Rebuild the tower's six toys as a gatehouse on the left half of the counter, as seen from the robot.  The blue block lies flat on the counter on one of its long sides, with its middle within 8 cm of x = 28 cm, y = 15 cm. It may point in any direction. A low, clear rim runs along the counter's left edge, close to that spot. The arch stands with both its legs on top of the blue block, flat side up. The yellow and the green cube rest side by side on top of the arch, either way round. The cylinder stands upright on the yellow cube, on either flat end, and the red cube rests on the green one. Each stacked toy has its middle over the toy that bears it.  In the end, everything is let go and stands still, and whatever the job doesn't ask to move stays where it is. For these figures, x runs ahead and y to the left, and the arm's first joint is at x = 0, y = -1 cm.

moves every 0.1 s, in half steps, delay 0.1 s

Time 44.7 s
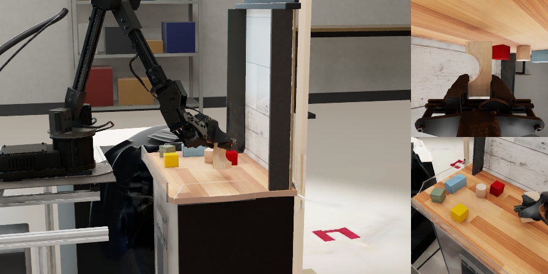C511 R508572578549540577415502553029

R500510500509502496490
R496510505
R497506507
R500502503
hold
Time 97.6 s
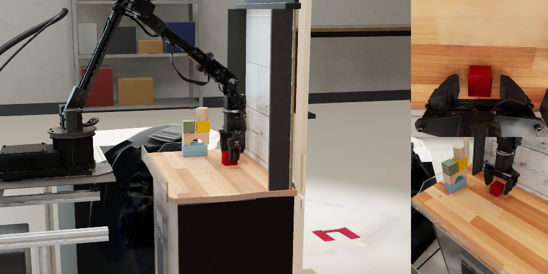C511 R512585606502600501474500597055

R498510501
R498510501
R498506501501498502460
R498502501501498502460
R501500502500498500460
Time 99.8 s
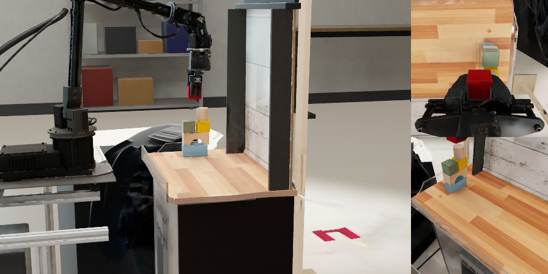C511 R490551624497600500479500598028

R480530516499500498490
R488534511499502498490
R493532505500502500490
R496530501500502500490
R498514501
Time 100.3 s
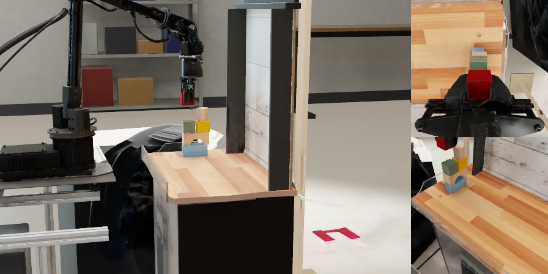C511 R487556628500600502481498598028

R498514501
R498518501
R498516501
R498512501
R498512501
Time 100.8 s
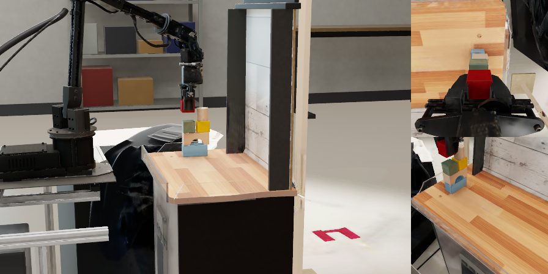C511 R487560627500600502481499598028

R498512501
R502512499
R504512495
R503510493
R502504496
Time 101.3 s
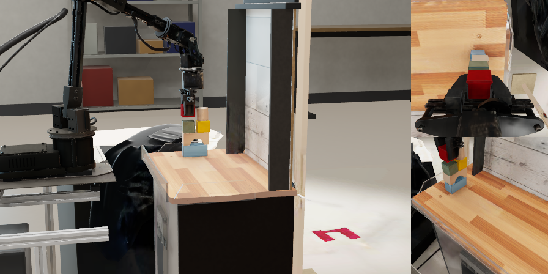C511 R488563627500600501481499598028

hold
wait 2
R500504500
R500510500
R500510500
R500510500
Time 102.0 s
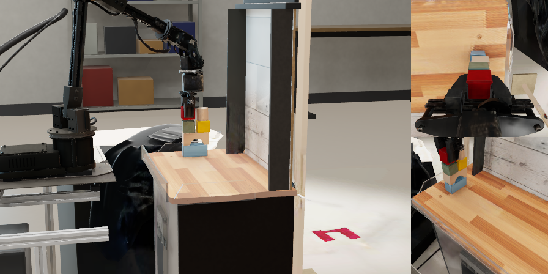C511 R488565627501600501481499598028

R502508499500502500528
R502504499500502500528
R499502498500500500523
R499502498500500500505
hold
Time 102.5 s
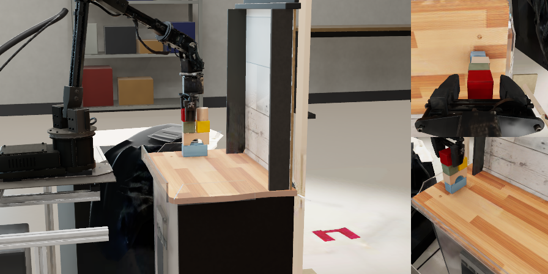C511 R488566627501600501481499598055

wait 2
R500484500
R500472500
R501448502
R500432500
R506420488
R505418472
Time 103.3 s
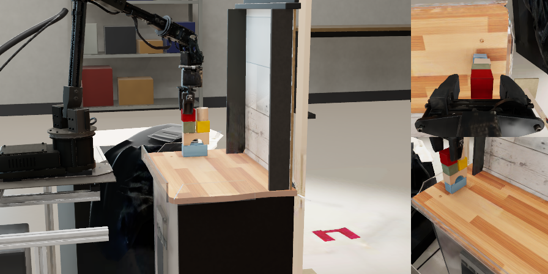C511 R486560626497600499481501598055

R506442459
R507464458
R505476462
R504480468
R503484476
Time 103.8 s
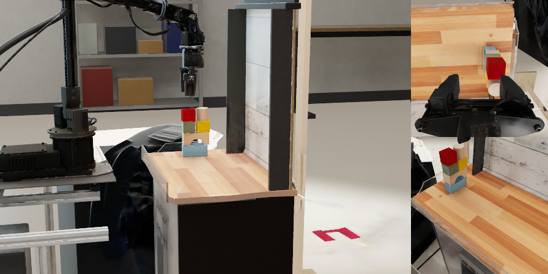C511 R488549620500600502481498598055

R501494480
R501500480
R501500480
R500502490
R498506497
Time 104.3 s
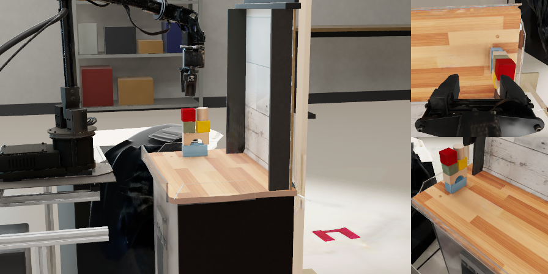C511 R488549616498600501482499598055

R496508501
hold
hold
hold
hold
